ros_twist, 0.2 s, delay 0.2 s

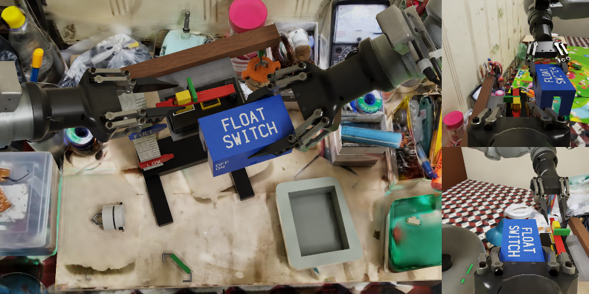R 413 -77 434, -23 84 -50, 96 27 1, 61. L 465 18 439, 26 -87 -42, -96 -29 0, 33. Camera 121 -30 1148, 36 -2 -93, -4 -100 0

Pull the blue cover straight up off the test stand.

right_twist: {linear: {x: -0.027, y: -0.006, z: -0.139}, angular: {x: 0.00, y: 0.00, z: 0.00}}
right_gripper: {position: 0.020}
left_twist: {linear: {x: 0.003, y: 0.007, z: 0.001}, angular: {x: 0.01, y: -0.01, z: 0.00}}
left_gripper: {position: 0.031}
